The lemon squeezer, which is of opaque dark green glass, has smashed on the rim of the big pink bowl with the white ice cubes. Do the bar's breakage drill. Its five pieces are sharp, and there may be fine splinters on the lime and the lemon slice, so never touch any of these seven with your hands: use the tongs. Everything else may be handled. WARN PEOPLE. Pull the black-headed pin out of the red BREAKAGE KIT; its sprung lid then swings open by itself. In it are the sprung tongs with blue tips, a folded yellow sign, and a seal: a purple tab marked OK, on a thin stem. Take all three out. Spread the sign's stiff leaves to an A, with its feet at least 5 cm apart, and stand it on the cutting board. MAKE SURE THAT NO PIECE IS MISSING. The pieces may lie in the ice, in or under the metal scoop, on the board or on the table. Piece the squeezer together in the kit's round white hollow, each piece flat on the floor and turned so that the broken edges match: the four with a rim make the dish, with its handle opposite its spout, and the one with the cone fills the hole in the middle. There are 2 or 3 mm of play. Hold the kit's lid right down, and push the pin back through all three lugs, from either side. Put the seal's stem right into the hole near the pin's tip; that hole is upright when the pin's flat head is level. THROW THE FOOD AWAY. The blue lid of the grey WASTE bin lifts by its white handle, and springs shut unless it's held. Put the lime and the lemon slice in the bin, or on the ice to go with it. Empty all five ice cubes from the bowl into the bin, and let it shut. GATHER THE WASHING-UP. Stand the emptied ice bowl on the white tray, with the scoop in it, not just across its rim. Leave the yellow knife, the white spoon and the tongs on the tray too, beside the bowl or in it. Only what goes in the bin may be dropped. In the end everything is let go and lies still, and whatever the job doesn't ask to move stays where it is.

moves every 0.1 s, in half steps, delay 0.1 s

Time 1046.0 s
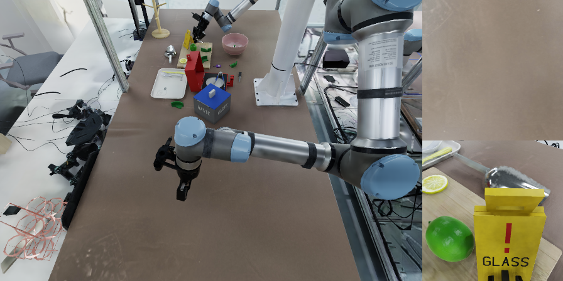C554 R464740667448575460438500579027 L481683332489599495523507597087

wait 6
R506490504
R510482510
R516472514
R521466519
R525464521
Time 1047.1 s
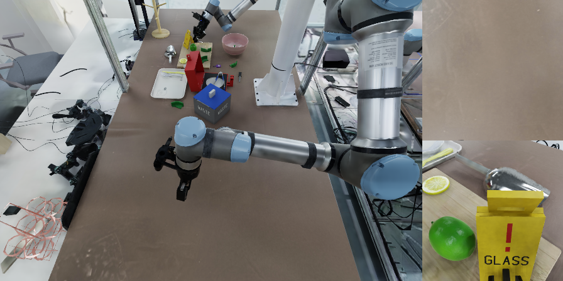C554 R465738668448575459438500579026 L481683332489599495523507597087

R521470519
R521472519
R519472517
R514478514
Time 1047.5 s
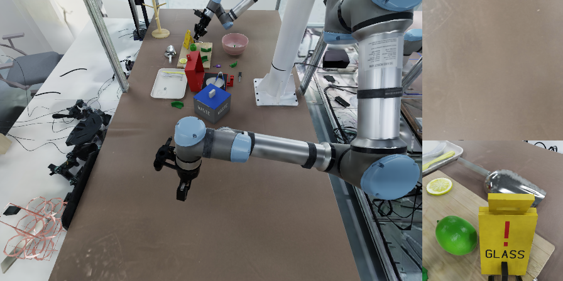C554 R468734670448575459438500579026 L481683332489599495523507597087

R508484510
R504490508
R502496506
R502498504
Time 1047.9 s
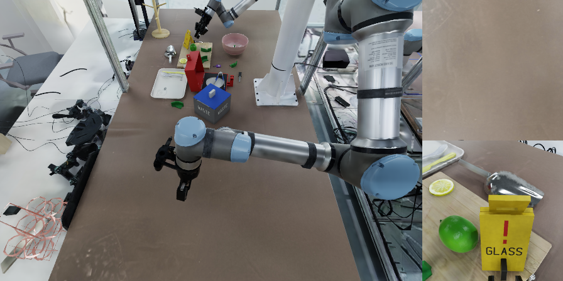C554 R469732671448575459438500579026 L481683332489599495523507597087

R500498504
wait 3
R511488470502494500500
R541464395504478498500
R575436326508462498500
R588428307508456498500
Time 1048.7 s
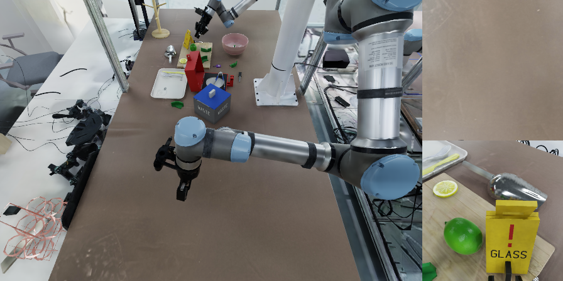C554 R470730667450576459436499577026 L481683332489599495523507597087

R575440346506464498500
R553458396504476498500
R532476443502486498500
R517488471500494500500
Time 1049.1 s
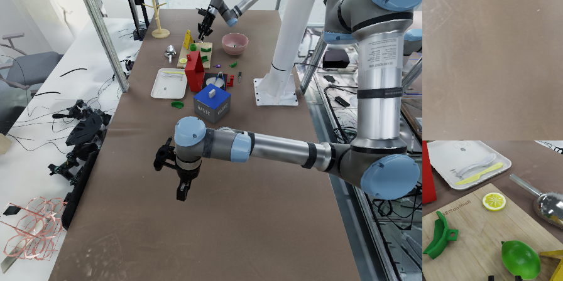C554 R479723648457577453425498566026 L481683332489599495523507597087

R510496488
R506498494
hold
hold
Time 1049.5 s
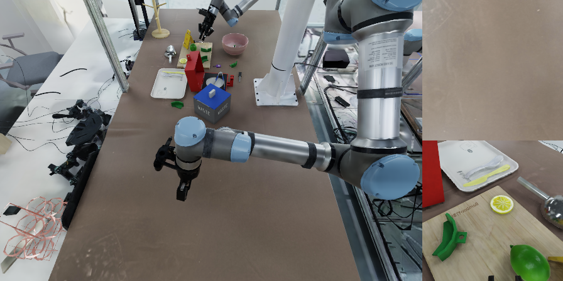C554 R480722645458577453424498565026 L481683332489599495523507597087

R510512450502490498500
R539536331504464498500
R594560177504432496500
R589554199504436496500
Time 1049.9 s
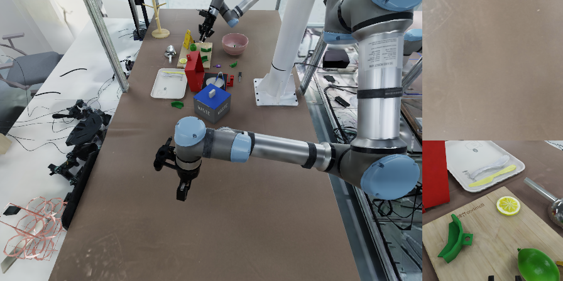C554 R482724638461578451421498561026 L481683332489599495523507597087

R577540262502450498500
R631538204500436498500
R607526273498450498500
R661522211496436498500
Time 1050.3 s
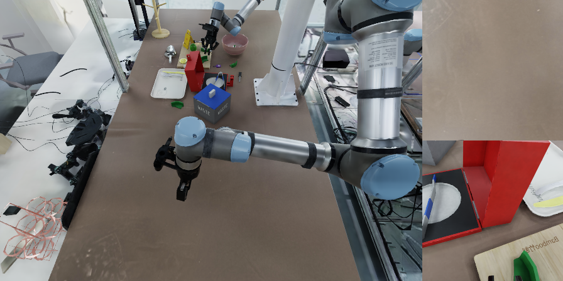C554 R493730604475579444408499539026 L481683332489599495523507597087

R629514278496450498500
R632508294496454498500
R594502359496468498500
R563500410498480498500
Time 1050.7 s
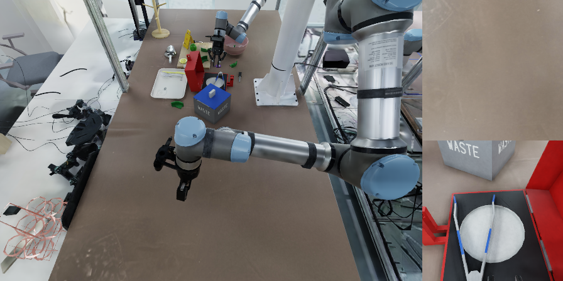C554 R509732575489578439402500517026 L481683332489599495523507597087

R536500449498488500500
R519500473
R510500486
R506500492
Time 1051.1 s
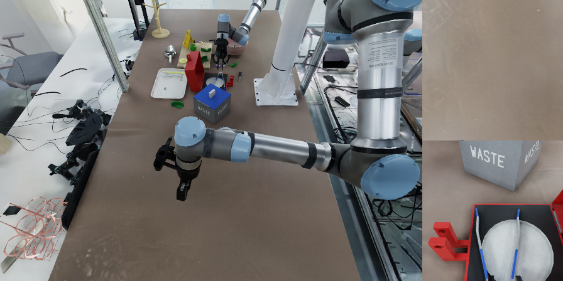C554 R515732567493578437401500511026 L481683332489599495523507597087

R502500496
hold
hold
hold
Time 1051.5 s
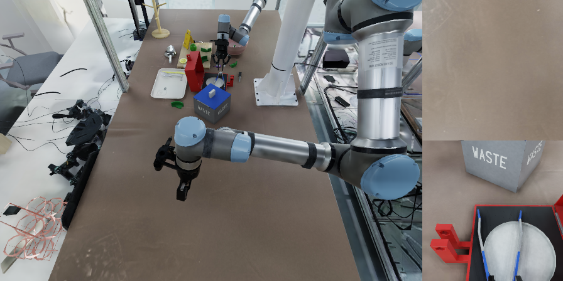C554 R515732566493578437401500510026 L481683332489599495523507597087

hold
R500500500500502500540
R500500500500502500540
R500500500500502500540
R500500500500500500539
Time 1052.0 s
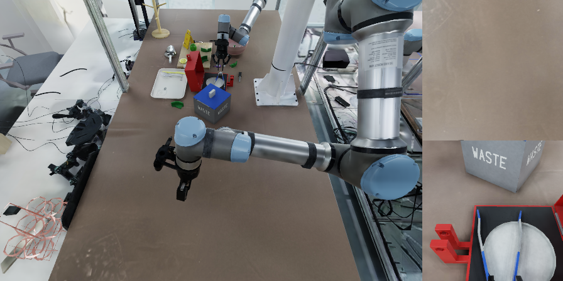C554 R515732566493578437401500511034 L481683332489599495523507597087

R500500502500500500525
R500500502500500498510
hold
hold
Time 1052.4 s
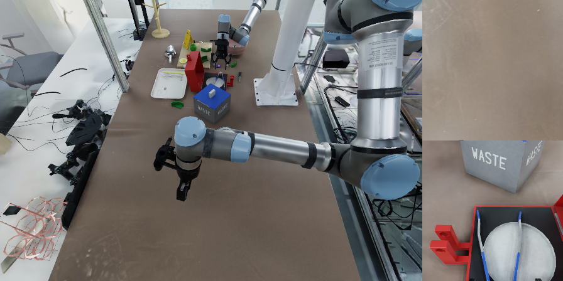C554 R515732566493577437401500511066 L481683332489599495523507597087

hold
hold
hold
hold
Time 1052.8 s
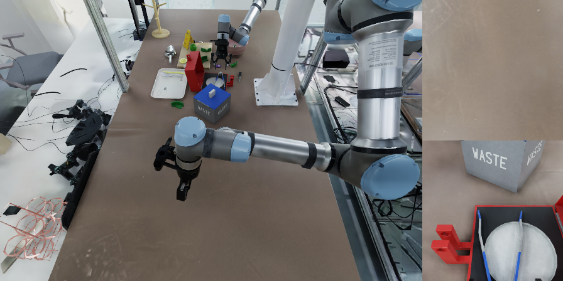C554 R515732566494578437401501511066 L481683332489599495523507597087

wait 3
R500508490
R499514482
R499520476
R501518476
R501520476
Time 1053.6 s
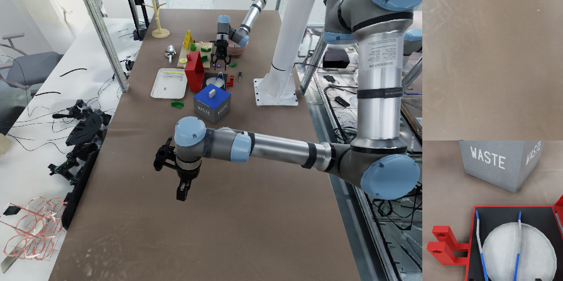C554 R514733565493578437401500511066 L481683332489599495523507597087

R501520478
R501522478
R501522480
R501520480
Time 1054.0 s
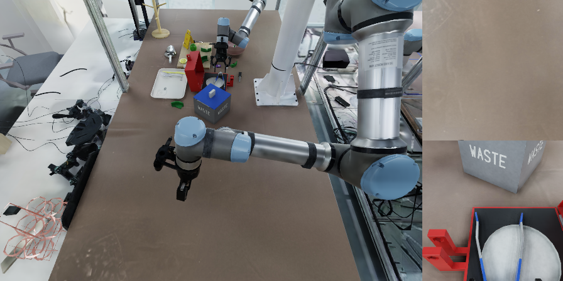C554 R514735562493578437401500511066 L481683332489599495523507597087

R501518482
R504518484
R504516486
R504512488
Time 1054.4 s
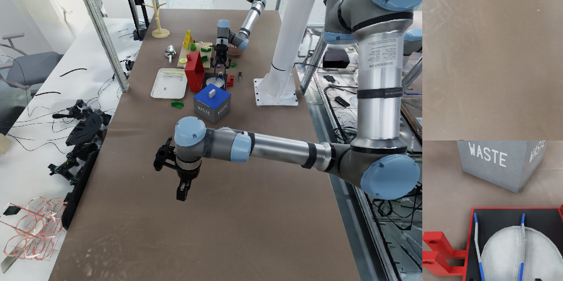C554 R514737560493578437401500511066 L481683332489599495523507597087

R504512492
R502512494
R502512496
R502514496
